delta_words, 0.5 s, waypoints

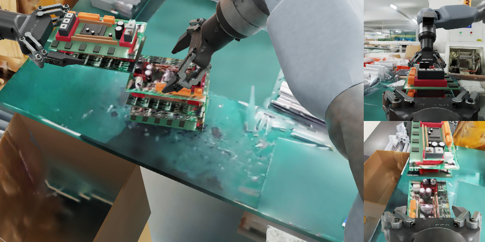R -23 590 482, -57 82 10, 17 0 98, 89. L -158 545 510, 98 8 -21, -21 -2 -98, 89. Camera 710, 0 84 54, 100 0 0

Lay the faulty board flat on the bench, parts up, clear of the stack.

R right 98 up 2 near 57 cw 31 close 23 L right 0 tipaway 0 close 23
